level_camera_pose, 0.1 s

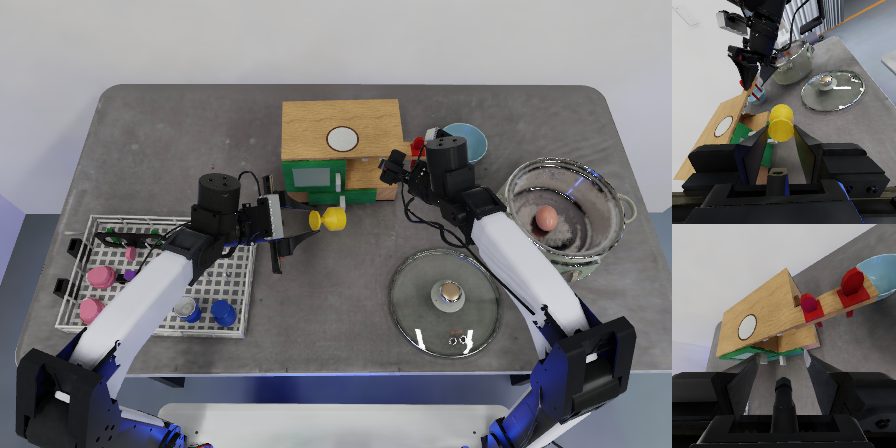R 125 710 480, -35 64 68, 84 54 -8, 61. L -39 706 371, 84 43 33, 11 46 -88, 37. Camera 915, 1 89 46, 100 -1 0
R531678370465564568584554492061 L490677343584543533511546412037

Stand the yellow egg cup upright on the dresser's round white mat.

R525679364449566555563573472062 L490676343584542533512546412000
